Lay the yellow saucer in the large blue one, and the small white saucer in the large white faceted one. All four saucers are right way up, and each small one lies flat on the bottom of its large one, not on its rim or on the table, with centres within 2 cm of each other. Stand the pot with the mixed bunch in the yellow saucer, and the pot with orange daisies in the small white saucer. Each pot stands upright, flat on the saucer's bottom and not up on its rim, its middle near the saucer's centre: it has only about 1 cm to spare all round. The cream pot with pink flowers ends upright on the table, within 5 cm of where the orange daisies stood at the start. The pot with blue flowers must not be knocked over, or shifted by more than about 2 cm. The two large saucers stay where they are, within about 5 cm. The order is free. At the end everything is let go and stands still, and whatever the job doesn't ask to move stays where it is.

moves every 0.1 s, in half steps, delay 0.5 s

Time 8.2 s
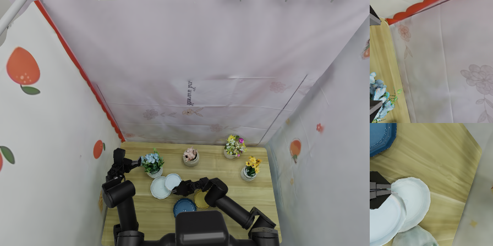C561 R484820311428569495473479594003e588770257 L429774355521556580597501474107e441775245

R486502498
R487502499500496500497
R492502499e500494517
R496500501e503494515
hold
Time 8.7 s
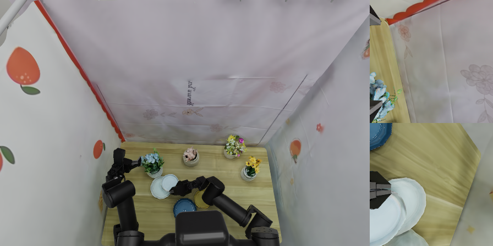C561 R480821311428569491469479593003e585770260 L429774355521556580597501474107e441775245

hold
hold
R485502496
R470502489
R458504486
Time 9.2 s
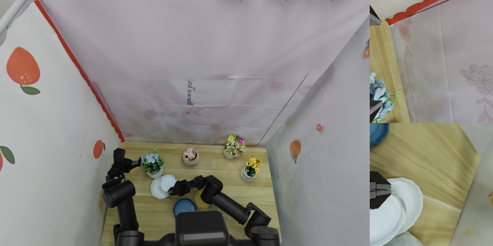C561 R478822310428569489466479592003e584770262 L429774355521556580597501474107e441775245

R459510487
R466510487
R480514492e490496514
R488518496e497494517
R494520499
R495516496
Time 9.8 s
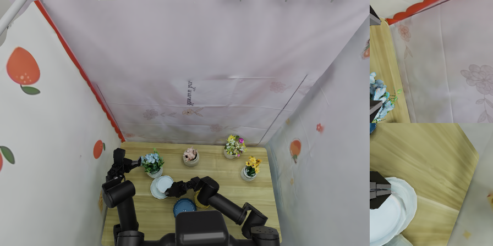C561 R472822308428569489466479592003e580770263 L429774355521556580597501474107e441775245

R493508497
R496508498
R497510500
R497512500e504494517
R497508500e505492518
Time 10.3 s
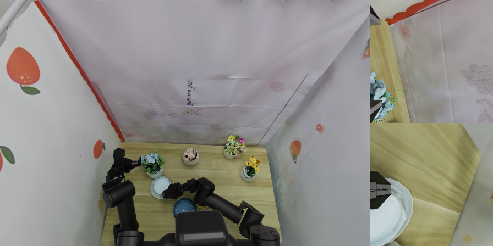C561 R468826307429569489466479592003e577770264 L429774355521556580597501474107e441775245

R502506503500498497514
R501504504500500497511
R501502504500500500508
hold
hold
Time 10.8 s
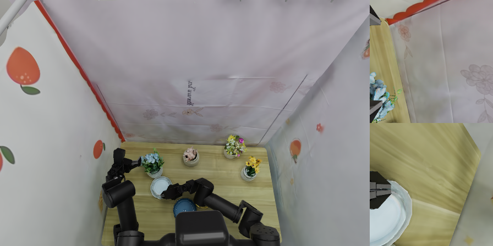C561 R467828306428568489467479592003e577770266 L429774355521556580597501474107e441775245

hold
hold
hold
hold
R504476495
